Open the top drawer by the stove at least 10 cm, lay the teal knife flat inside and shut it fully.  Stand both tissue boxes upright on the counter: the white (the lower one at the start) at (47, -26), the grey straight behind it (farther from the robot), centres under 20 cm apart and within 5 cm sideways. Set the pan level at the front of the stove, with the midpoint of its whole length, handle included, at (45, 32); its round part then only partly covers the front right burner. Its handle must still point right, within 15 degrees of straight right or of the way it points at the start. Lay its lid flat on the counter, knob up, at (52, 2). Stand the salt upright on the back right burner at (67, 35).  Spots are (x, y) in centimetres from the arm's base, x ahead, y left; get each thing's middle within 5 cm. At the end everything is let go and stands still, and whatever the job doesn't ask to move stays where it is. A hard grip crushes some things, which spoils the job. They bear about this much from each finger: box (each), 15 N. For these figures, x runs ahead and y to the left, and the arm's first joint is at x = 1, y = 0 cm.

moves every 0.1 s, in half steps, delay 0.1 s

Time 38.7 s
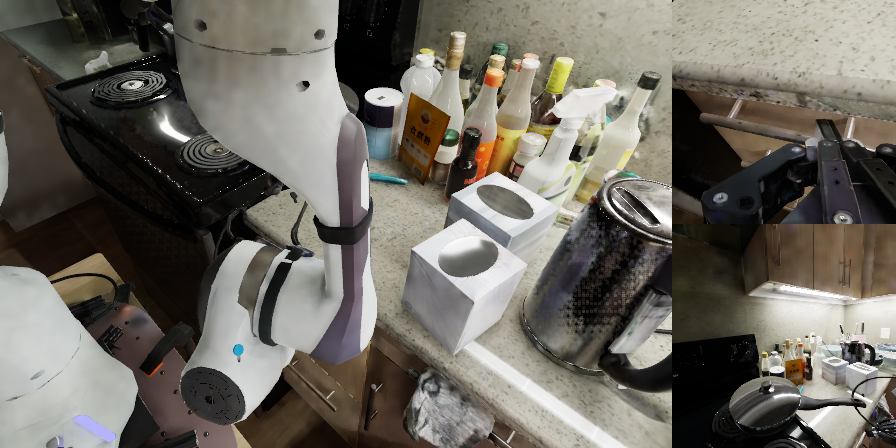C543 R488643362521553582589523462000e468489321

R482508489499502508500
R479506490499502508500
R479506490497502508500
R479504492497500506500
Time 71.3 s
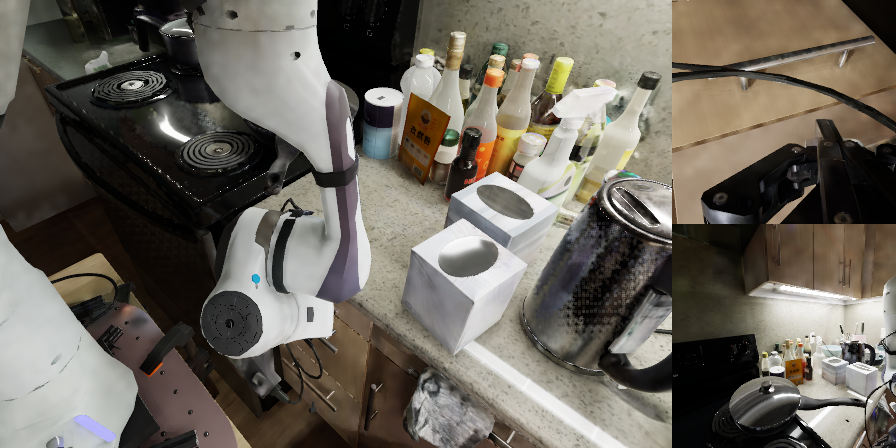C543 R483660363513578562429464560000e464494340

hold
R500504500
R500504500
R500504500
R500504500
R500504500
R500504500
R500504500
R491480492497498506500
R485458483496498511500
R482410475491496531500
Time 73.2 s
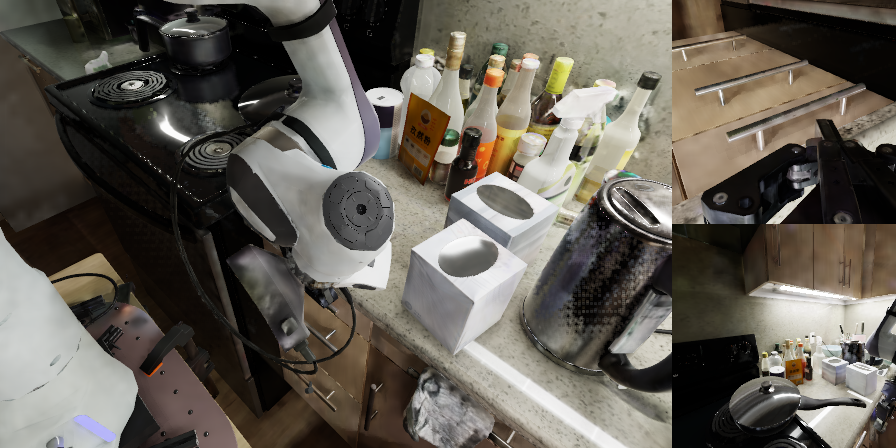C543 R483630357474585547444448564000e442474319

R527418533488510520508
R534428573484508513515
R539430606480506511506
R535428640474506508517
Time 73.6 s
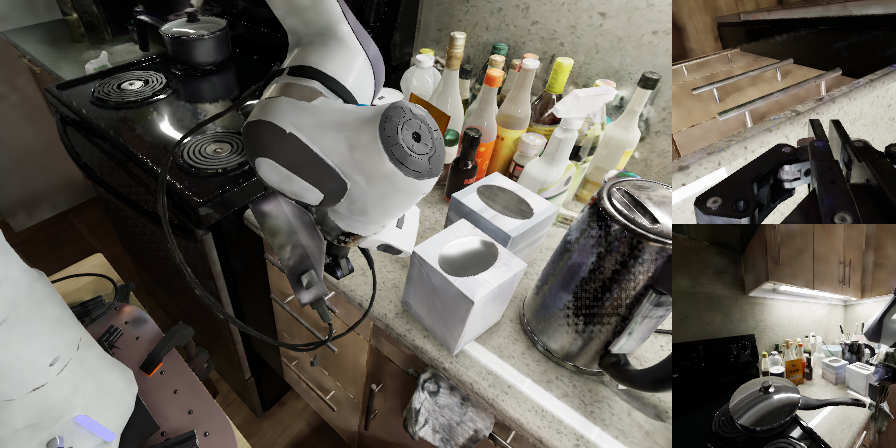C543 R490616362469586540451449571018e435471313

R530426659473506506509
R515428665471506501516
R503430663472508499509
R489434658472508497516
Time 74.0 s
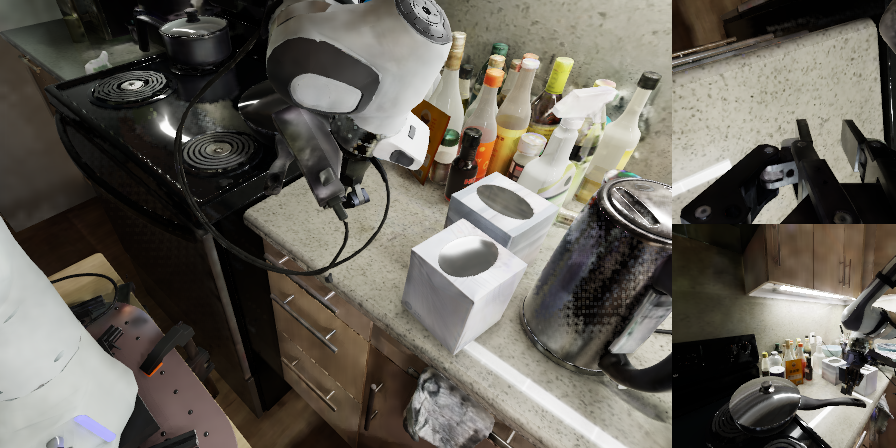C543 R493604386471591530452460578037e432471317

R478438656474510496509
R468444655475510492516
R461448656477510490509
R455454657478510488517
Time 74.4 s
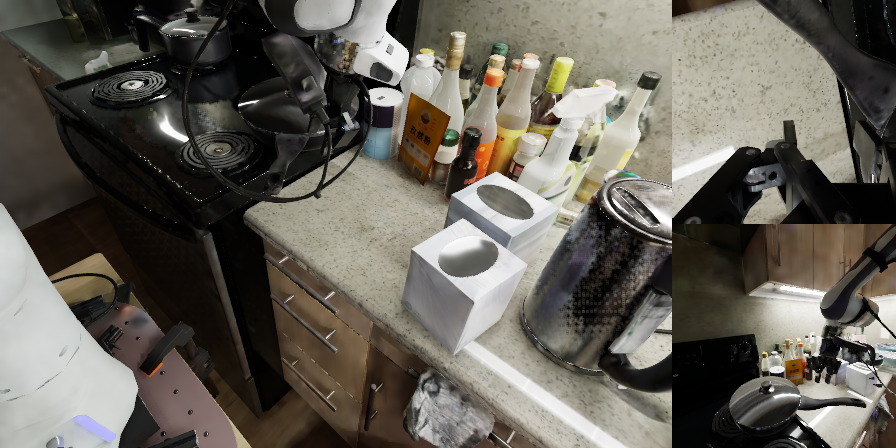C543 R489593409479596521453471583055e430471321

R454458661480510488510
R458464663480510486513
R464470666480510486505
R470474663480510484500
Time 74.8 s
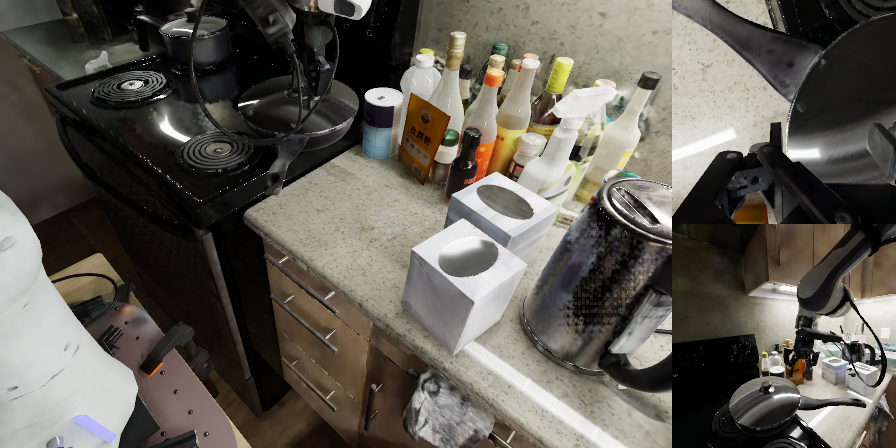C543 R483585429489598516453480586068e430473327

R473478658481510483500
R480486630482510485500
R484492605484508489500
R493502568487506494500
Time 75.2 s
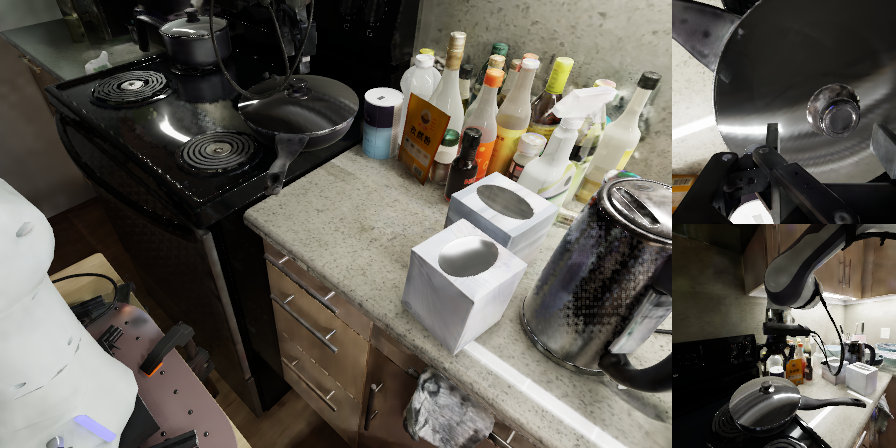C543 R478578450500599511455490589070e432477338

R499508540490506498500
R501512520492504501500
R499514508491504503500
R497512504491504503500
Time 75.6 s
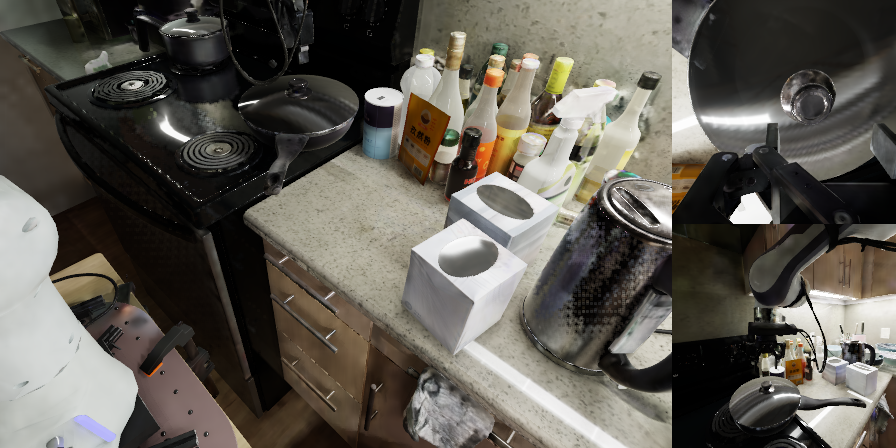C543 R478577456502600509456493589070e433480343

R495512503491502503500
R495512503493502503500
R495512505
R495510505
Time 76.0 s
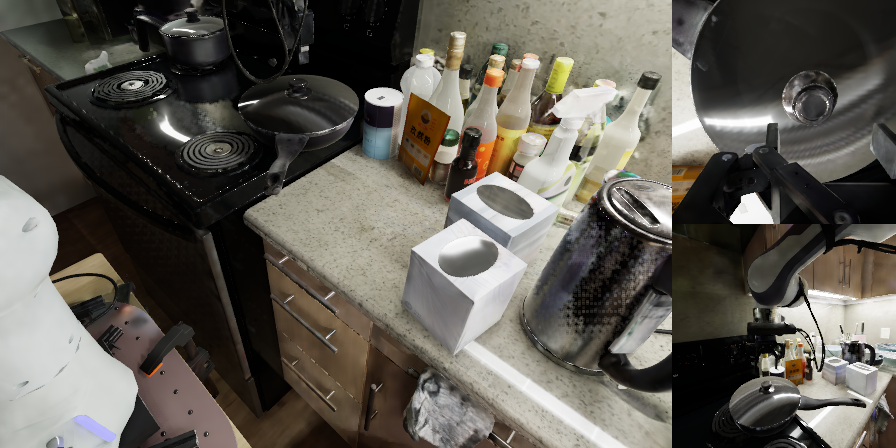C543 R478578456502600507457495590070e433481344

R495506503
R496502501
hold
R498496500
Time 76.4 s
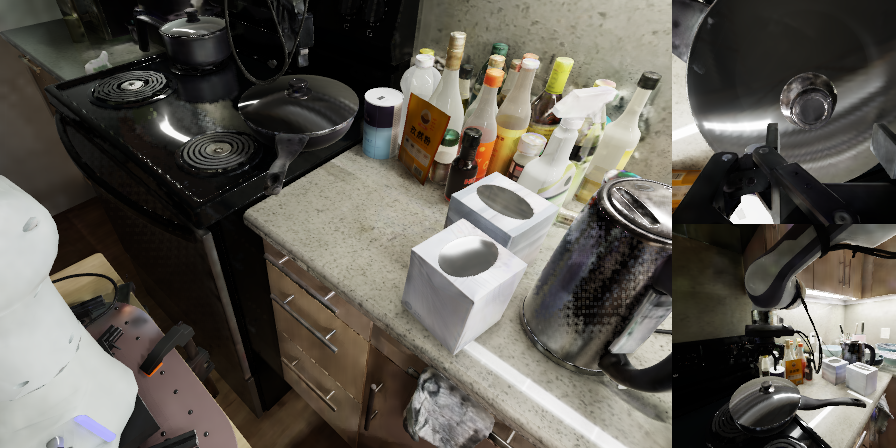C543 R478579457501600506457495590070e434482345

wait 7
R501530496498500502500
R503562496
R502592498
R504610501500500502500
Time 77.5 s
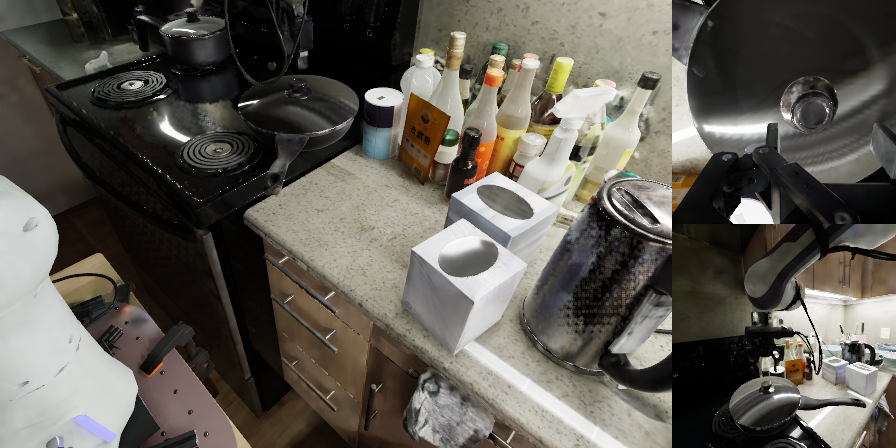C543 R477582456500600504457496590070e434482346

R505588505
R507556505
R507526505
R508508503
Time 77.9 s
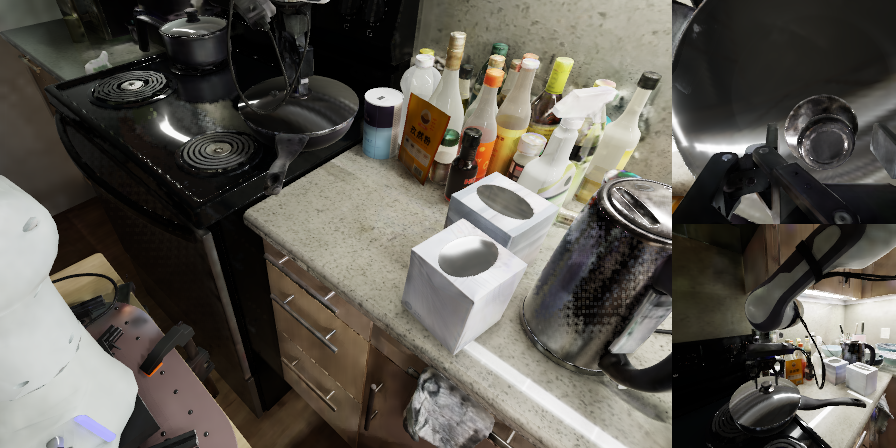C543 R477594456499600503457497590070e436485350

R508504503504500501460
R508504503504500501460
R506504503504500501460
R506504503504500501460
